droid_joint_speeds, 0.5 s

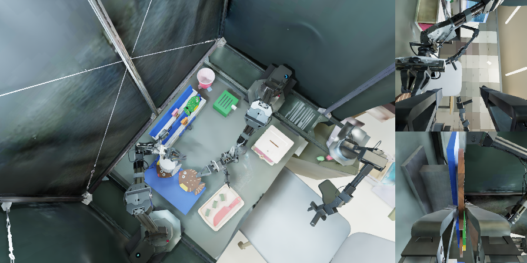R joints 8 39 18 33 -63 -106, 24 130 94, 34 94 -1, 2 0 100, 7. L joints 51 24 14 -76 106 39, 121 108 219, -88 -48 0, 1 -2 100, 56. Camera -40 195 1511, 14 -17 -97, -78 -62 -1

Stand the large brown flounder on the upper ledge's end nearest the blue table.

[-0.22, -0.33, 0.35, -0.69, 0.12, 0.33, 1.00, -0.01, -0.03, 0.01, -0.01, 0.00, -0.02, 0.06]
